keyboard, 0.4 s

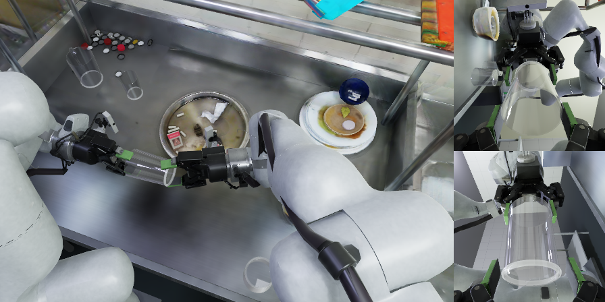R -163 742 410, -99 1 -13, 1 100 0, 88. L -243 741 438, 94 0 -33, 1 -100 0, 77. Camera 974, 0 84 54, 100 0 0

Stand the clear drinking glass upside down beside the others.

R> f1 L> x41
